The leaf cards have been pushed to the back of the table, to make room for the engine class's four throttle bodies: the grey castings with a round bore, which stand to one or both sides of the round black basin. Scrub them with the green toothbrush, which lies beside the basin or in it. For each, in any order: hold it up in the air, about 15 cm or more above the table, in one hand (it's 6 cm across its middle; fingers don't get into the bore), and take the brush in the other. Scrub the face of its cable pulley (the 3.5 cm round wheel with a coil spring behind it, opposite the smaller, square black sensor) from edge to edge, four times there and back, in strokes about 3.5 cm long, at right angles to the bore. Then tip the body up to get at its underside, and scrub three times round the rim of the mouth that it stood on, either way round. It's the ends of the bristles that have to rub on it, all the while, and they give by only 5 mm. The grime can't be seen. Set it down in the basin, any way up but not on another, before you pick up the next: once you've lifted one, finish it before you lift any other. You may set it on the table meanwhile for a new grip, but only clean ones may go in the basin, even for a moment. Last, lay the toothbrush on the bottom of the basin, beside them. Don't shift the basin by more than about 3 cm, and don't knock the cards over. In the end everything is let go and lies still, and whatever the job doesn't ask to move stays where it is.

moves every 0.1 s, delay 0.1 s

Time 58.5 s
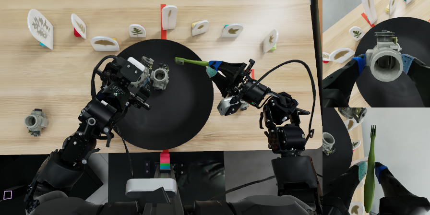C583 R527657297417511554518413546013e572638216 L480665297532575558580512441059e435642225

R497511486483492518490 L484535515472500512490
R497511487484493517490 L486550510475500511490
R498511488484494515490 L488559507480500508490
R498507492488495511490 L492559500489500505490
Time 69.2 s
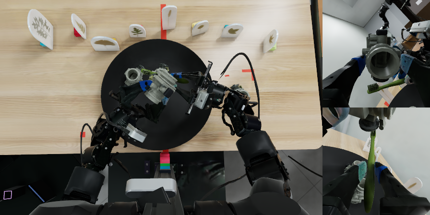C583 R502669294407491535535454582013e559644229 L498648283574455551565567464059e447648209

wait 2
R503494496
R505488493
R506488492
R504490493
R502495496
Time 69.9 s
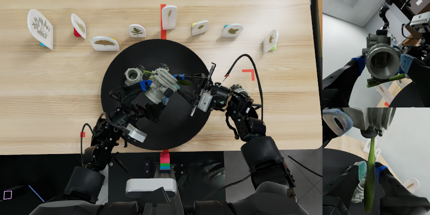C583 R504665291407491535535455582013e561644226 L498648283574455551565567464059e447648209

R500498499
R500499500
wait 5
R502501498
R505502497
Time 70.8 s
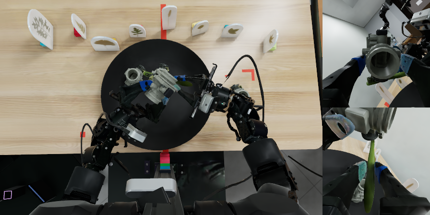C583 R505665290407492535535454582013e562643225 L498648283574455551565567464059e447648209

R511509493
R515515491
R513516492
R509511494
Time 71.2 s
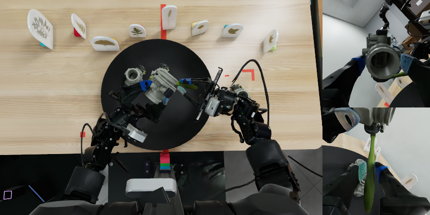C583 R510669288407491536536455581013e563643225 L498648282574455551565567464059e447648209

R501502498
R495496501
R487487506
R482481509
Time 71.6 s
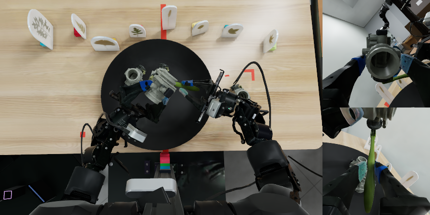C583 R509669289407493536535455582013e563643224 L498648283574455551565567464059e447648209

R485482507
R489487505
R497497501
R503503498
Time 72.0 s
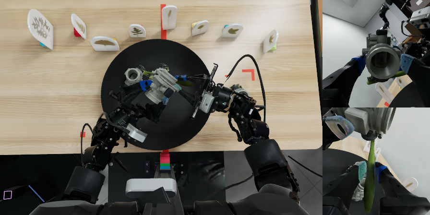C583 R505664290407492535535454582013e563643224 L498648283574455551565567464059e447648209

R511511493e506497502
R516517490e506496502
R513516491
R509510495
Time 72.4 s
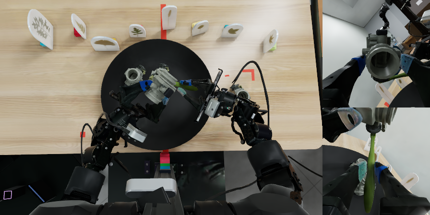C583 R510670287407492536536455582013e564642224 L498648283574455551565567464059e447648209

R501500500
R495495503
R487486507
R482480510
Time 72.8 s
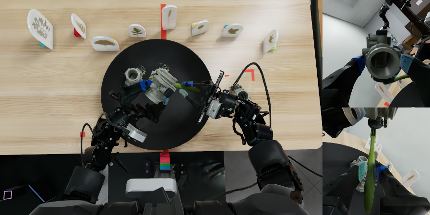C583 R509669288407493536535455582013e564642225 L498648283574455551565567464059e447648209

R485482508
R489486505
R497496501
R503502499
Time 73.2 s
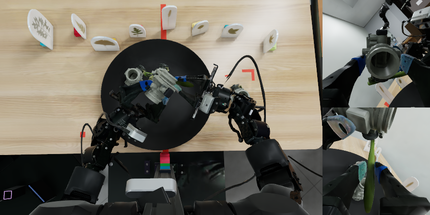C583 R505665290407493535535455582013e564642225 L498648283574455551565567464059e447648209

R511511494
R516517490
R513515492
R509511494
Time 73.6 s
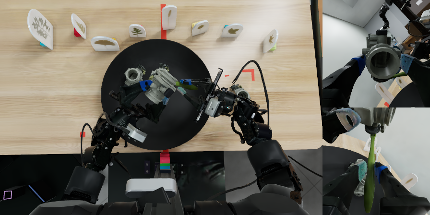C583 R510670288407492536536455582013e564642225 L498648283574455551565567464059e447648209

R501501499
R495495503
R487486507
R482480510
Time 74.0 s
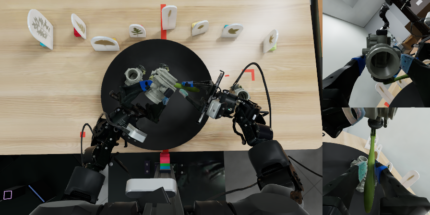C583 R509669288407493536535455582013e564642225 L498648283574455551565567464059e447648209

R485482507
R489487505
R497496501
R503502499e504497503
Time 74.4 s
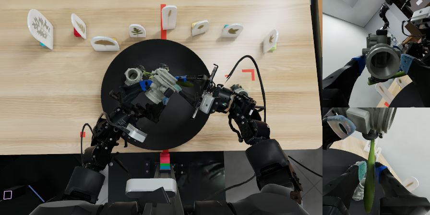C583 R505665290407493535535455582013e564642225 L498648283574455551565567464059e447648209

R511511494e505497503
R516517490
R514515492
R509511494
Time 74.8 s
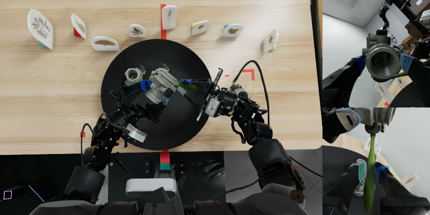C583 R510670288407492536536455582013e565642225 L498648283574455551565567464059e447648209

R500501498
R495495502
R487486506
R482480510
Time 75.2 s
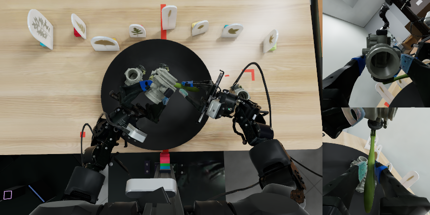C583 R509669288407493536535455582013e565642225 L498648283574455551565567464059e447648209

R485481508
R490487505
R497496501
R502502499
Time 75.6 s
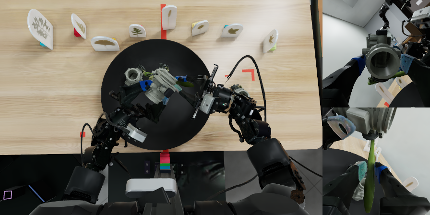C583 R505665290407493535535455582013e565642225 L498648283574455551565567464059e447648209

R507507496
R508509495
R507508495
R506507496
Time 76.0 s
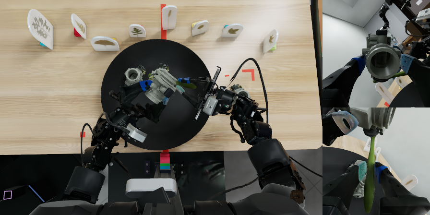C583 R508667289407491536536455582013e565642225 L498648283574455551565567464059e447648209

R505506496
R503504497
R503504497
R504505496
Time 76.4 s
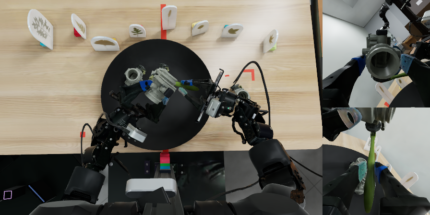C583 R510669288407491536536455582013e565642225 L498648283574455551565567464059e447648209

R504505496
R502503498
hold
hold
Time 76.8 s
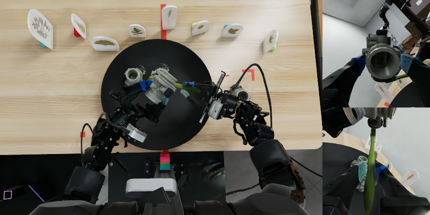C583 R511671287407491537536455582013e565642225 L498648283574455551565567464059e447648209

hold
hold
R495507507 L499499502498496501490
R490515514 L498499503496491501490
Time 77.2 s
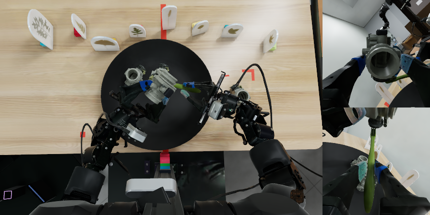C583 R511672288407491536536454582013e564642227 L498648283573456553566567465059e447648207

R492509518507505497490 L497499501495490500490
R497500519514509493490 L499500499495492500490
R501491519519512490490 L499500500496491501490
R502484520523514489490 L499499501496490501490
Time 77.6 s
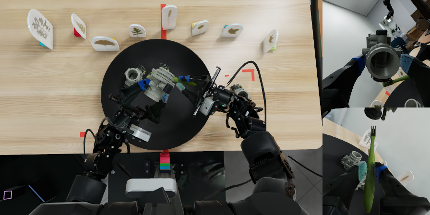C583 R508672296410491543539437568013e560643230 L496649284565462566569566469059e449647202

R503481517524514490490 L499499500496491500490
R505481516524515490490 L499499500496492500490
R504479513523515489490 L499500501495491500490
R504477510523515489490 L499500501495490501490
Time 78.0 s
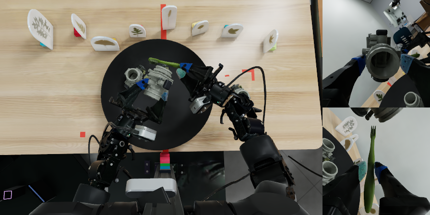C583 R509664302419487557537413532013e561644226 L495650285556469576572564473059e451646198

R504477509522514490490 L499500500496491501490
R505479509521514491490 L499499500497492500490
R502486498513509494490 L499499500496492500490e499497494
R499494488505504498490 L500499500496492500490e498497494
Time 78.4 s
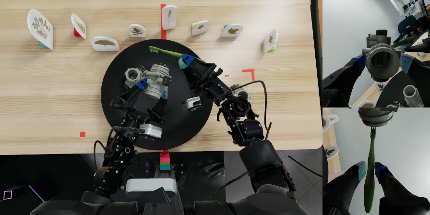C583 R510656305428478566529404500013e561644223 L494651287545475586575563479059e454645194

R497499485 L502499498497495501490
R500501488 L502499498498496500490
R501500493 L502497498
R501501498e495502494 L503497498
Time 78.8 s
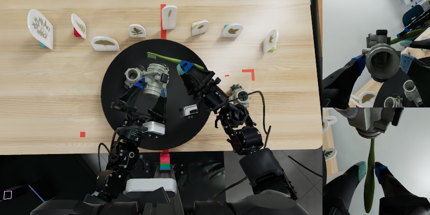C583 R509656299428478565528404499013e562644219 L494652287540479589576562481059e454645193

R502501501e495502496 L502497498
R502501501 L502497498
R502502500 L502498498
R501502500 L501499499
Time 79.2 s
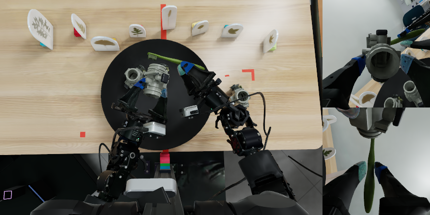C583 R509655300428478566528404498013e561644218 L494651287540479589576562481059e454645193

hold
hold
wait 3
R499499495
R497498489
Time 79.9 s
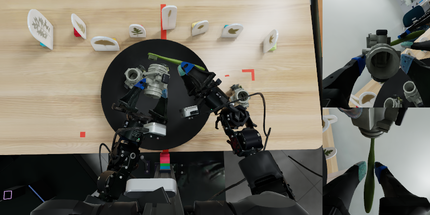C583 R509656299429478566528404498013e561644217 L494651286540478589576562481059e454645193

R496498488
R497499490
R499499495
R500499498e496502496
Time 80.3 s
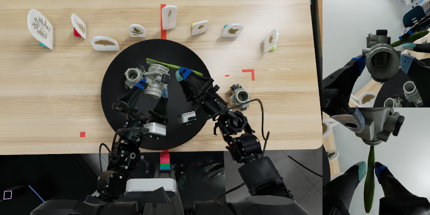C583 R508656296429478567529404499013e561644214 L494651286540478589576562481059e454645193

Re496502497
hold
hold
hold
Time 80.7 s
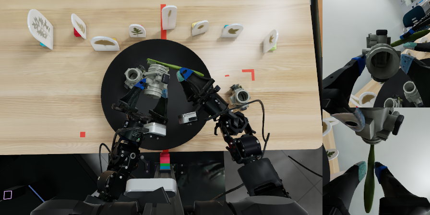C583 R509655296429478567528404499013e561645213 L494651286540478589576562481059e454645193

hold
hold
R499500497
R499500495
R499500497
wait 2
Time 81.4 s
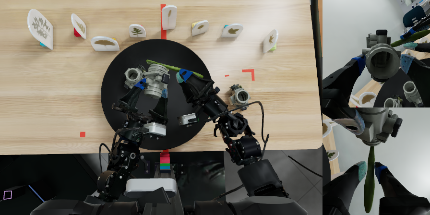C583 R508655295429478567529404499013e561644212 L494651286540478589576562481059e454645193

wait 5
R505494499
R510488499
R516490498
R518495495
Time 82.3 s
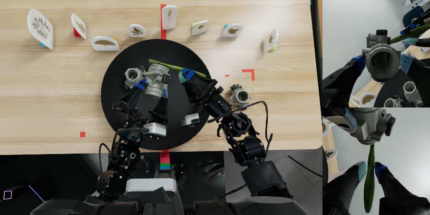C583 R511652294428478566528404498013e563643211 L494651286540478589576563481059e454645193

R518505495
R516511496
R510518497e491505499
R505521498e486507501
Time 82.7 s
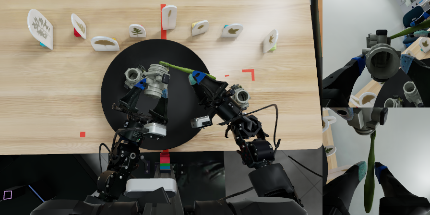C583 R518655293428478566528404498013e564643211 L494651286540478589576563481059e454645193

R497520501
R491518502
R484509505
R481504506
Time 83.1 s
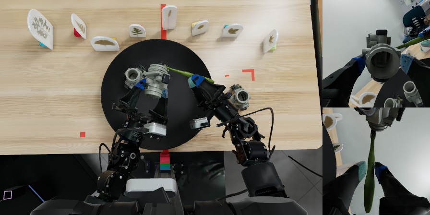C583 R515662293429479567527404499013e559645211 L494651286540478589576563481059e454645193

R482495506e484506501
R484488505e486504497
R492480504
R497480502
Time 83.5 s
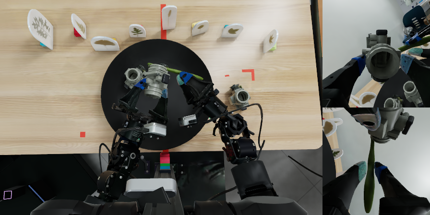C583 R508658295428478566528404499013e556646211 L494651286540478589576563481059e454645193

R505482500
R511483499
R517490497
R519495495
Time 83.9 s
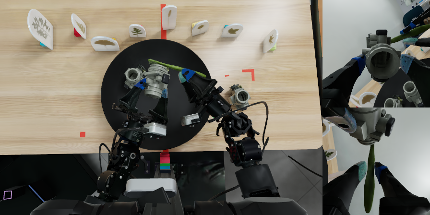C583 R511652294428478566528404498013e558645209 L494651286540478589576563481059e454645193

R518506495
R516511496
R510518497
R505521498
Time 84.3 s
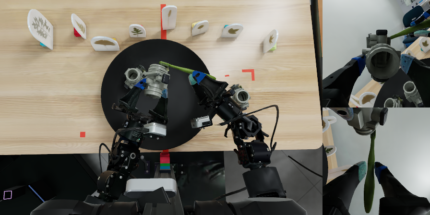C583 R518655292429478566528404498013e560645209 L494651286540478589576563481059e454645193

R497519500
R488516501
R482510503e481507505
R481504506e481507505
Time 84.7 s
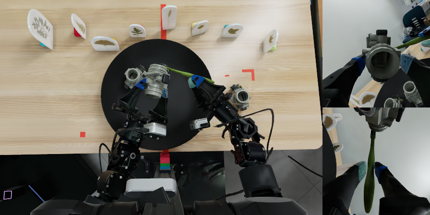C583 R515662292429479567527404499013e557646210 L494651286540478589576563481059e454645193

R483494506
R485488505
R490482504
R495480503
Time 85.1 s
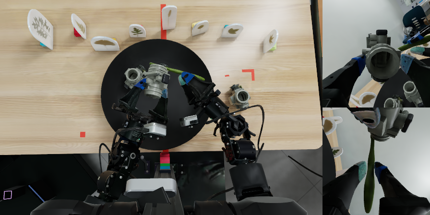C583 R509658295429478567528404498013e553647210 L494651286540478589576563481059e454645193

R504482501
R511483499
R516490497
R519496495
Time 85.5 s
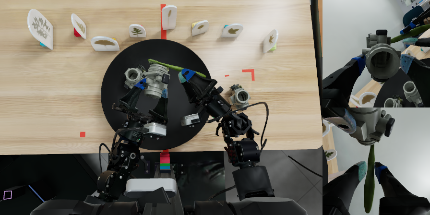C583 R511652294428478566528404498013e555646208 L494651286540478589576563481059e454645193

R518505495
R516511496
R510518497
R505521498
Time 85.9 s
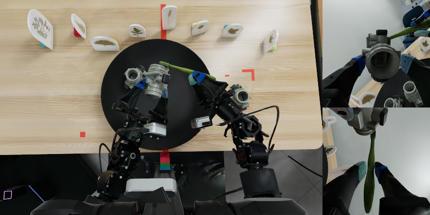C583 R518655292429478566528404498013e557646208 L494651286540478589576563481059e454645193

R496519500
R489516502
R483509503
R481504505e483505505
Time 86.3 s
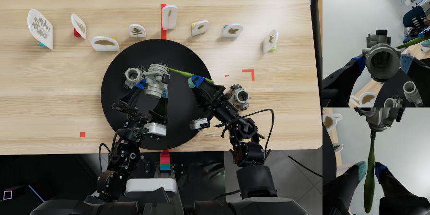C583 R515662292429479567527404499013e554647209 L494651286540478589576562481059e454645193

R481495505e484504502
R484488505
R492482505
R496479504
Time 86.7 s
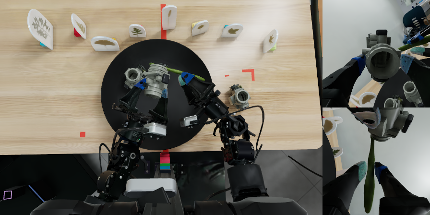C583 R509658294429478567528404498013e551648210 L494651286540478589576562481059e454645193

R504482501
R510484499
R516490496
R519495495
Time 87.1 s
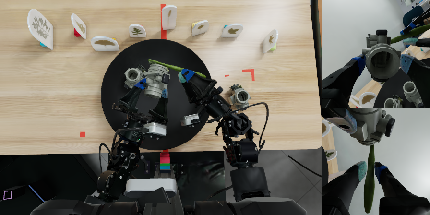C583 R511652294428478566528404498013e552647208 L494651286540478589576562481059e454645193

R512500497
R509505498
R509508498
R510509498
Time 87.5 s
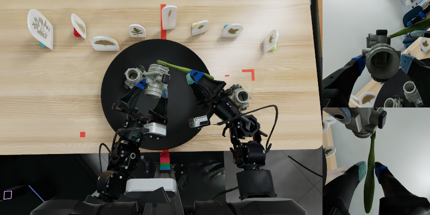C583 R516653293428478566529404498013e555646207 L494651286540478589576562481059e454645193

R506506499
R503506500
R501506500
R501508500
